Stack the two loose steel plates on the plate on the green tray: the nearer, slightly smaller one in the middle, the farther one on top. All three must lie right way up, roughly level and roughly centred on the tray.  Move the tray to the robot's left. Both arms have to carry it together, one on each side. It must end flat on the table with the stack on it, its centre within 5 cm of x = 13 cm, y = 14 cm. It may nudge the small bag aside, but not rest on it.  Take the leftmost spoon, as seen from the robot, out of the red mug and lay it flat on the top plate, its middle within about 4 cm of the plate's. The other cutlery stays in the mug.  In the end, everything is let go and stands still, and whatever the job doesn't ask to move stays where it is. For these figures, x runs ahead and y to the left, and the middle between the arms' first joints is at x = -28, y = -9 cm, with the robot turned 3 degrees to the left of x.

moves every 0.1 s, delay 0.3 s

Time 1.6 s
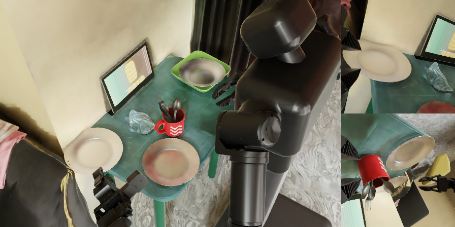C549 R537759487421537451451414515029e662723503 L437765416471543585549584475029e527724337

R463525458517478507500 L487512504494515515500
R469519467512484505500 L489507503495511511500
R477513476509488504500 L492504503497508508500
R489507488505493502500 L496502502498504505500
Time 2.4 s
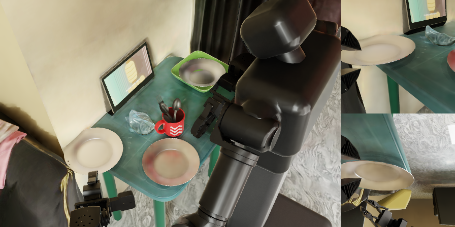C549 R518773463441547435468412465029e631740513 L431773418483547587509588454029e505720345

R494512496 L497511507
R489523492 L495521514
R486519485 L496519522
R484511483 L495510525
R483503482 L495504524
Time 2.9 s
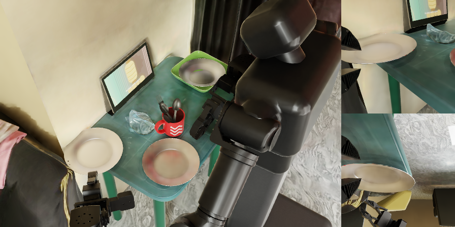C549 R516778461441547435468412465029e629741512 L430777420483547586508588453029e504721347

R484501484 L496502521
R491500491500500500471 L498500512501500499471
R497500498500501500471 L499499505501500499471
R500500501500501500480 L500500500500500500480
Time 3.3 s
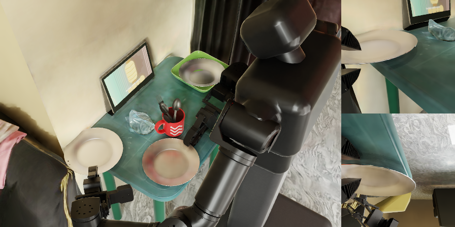C549 R510780455441547434468412465029e624744508 L428780429483547586509588453029e502723352

hold
hold
hold
hold
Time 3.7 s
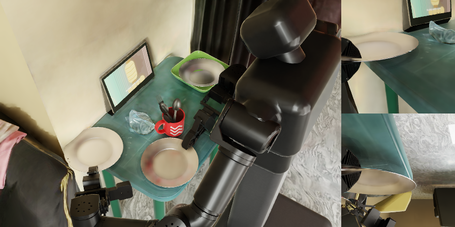C549 R509780454441547435468412466004e623744507 L428780431483547587509588454003e501724353

R500490499499500501497 L503491497502501500498
R500479497498500502497 L506480495504501500498
R500465495497500504497 L508467491506500501499
R500458494496500504497 L510460490507500502499
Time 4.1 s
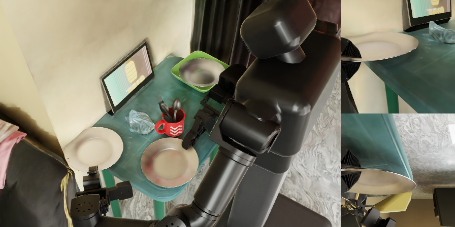C549 R509779454440547435468412466004e623744507 L428779430484546587509589455003e502724352

R500455494496500504497 L509465490506500502499
R500456494496500504497 L507472492505500501499
R501463495497500504497 L504486496
R500471496497500503497 L501494499
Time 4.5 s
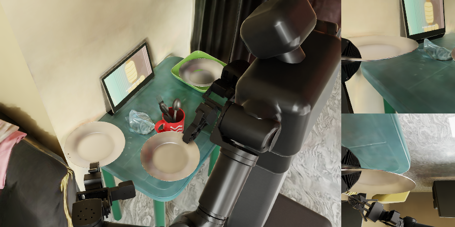C549 R509764452439541433472409470004e624744506 L432765427483538591507592463002e506722347

R500484498 Le500496496
R499493499 L499497500e500496496
R499498500 L501499501
R499497499
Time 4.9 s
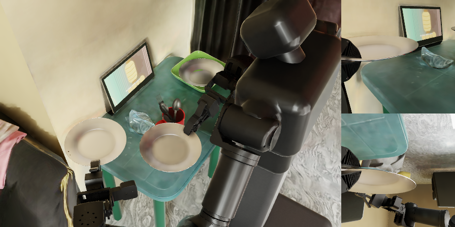C549 R510753450437536431475407473004e625744506 L432762425483536592507593465002e508721344

R499497499
R499497499
R500498499
R500498499
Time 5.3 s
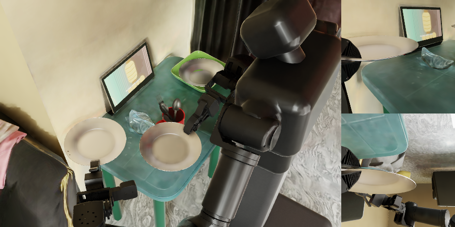C549 R510753450437536431475407474004e625744506 L433761426483536592507593465002e508720343

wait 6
R500486501500502500497
R500474501500503500497
R504463512500506501497
R508460525501508501497
R515475539501508500497
R518490547501508500497
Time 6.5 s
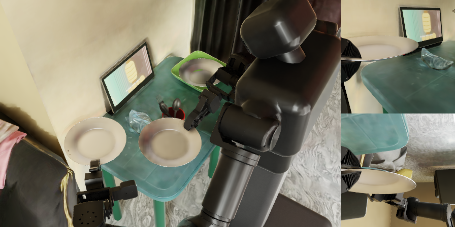C549 R510744452434536434474407476004e628743506 L433761426483536592507593465002e508721343

R519501552501509499497
R519502552501508499497
R519503552502508499497e534475515 L503493503
R519503553502508499497 L506486507
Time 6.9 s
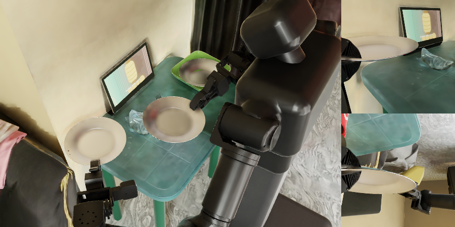C549 R516736469427535442472406479004e638738510 L433761426483536592507593465002e508721343

R521503553501508499497 L511477512
R521503556501509499497 L515471515
R521504558501509499497 L521467520500502501499
R521503559501509499497 L524467524
